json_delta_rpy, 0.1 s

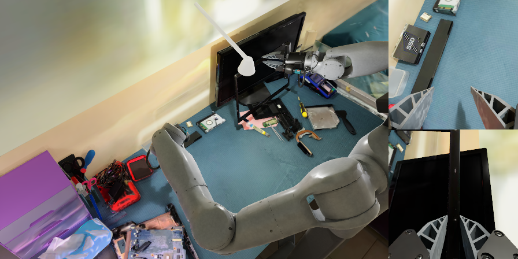R 569 -137 281, 83 52 -22, 24 2 97, 16. L 485 312 74, 28 -30 -91, -90 -40 -15, 53. Camera -87 632 1063, 52 -35 -78, -56 -83 0

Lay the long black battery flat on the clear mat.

{"right": {"position": {"x": 0.7, "y": -14.6, "z": 0.8}, "grip": 0.00}, "left": {"position": {"x": 8.2, "y": -5.0, "z": -5.3}, "rotation": {"roll": 1.5, "pitch": 0.9, "yaw": -2.3}, "grip": 0.61}}
